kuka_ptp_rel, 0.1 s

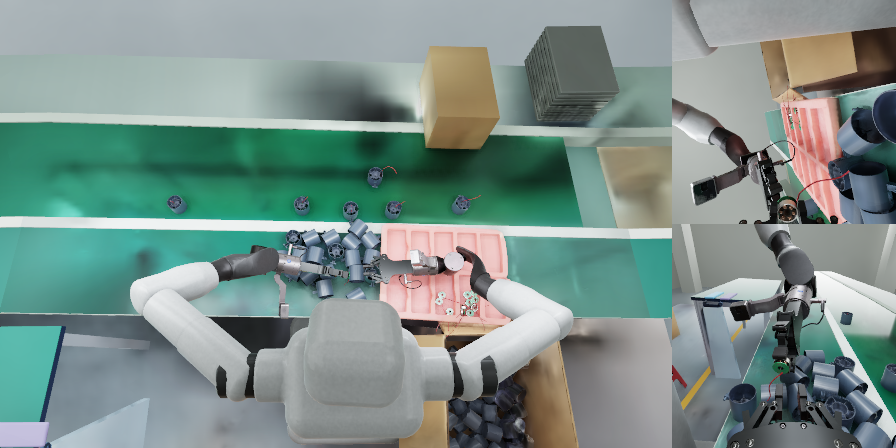R joints 42 57 -91 -86 58 -40 49, 286 -62 168, -5 100 -6, 100 5 1, 16. L joints -68 52 116 -96 61 -26 40, 274 15 166, -14 -96 -23, 18 21 -96, 23. Camera 32 29 1347, 32 0 -95, 0 -100 -1

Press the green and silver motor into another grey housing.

R: PTP_REL {A1 0.16, A2 0.08, A3 -0.24, A4 -0.67, A5 -1.46, A6 0.74, A7 -0.94}
R: GRIP(14.9)
L: PTP_REL {A1 -1.77, A2 0.20, A3 0.27, A4 -1.38, A5 1.84, A6 -0.93, A7 -2.34}
L: GRIP(0.0)
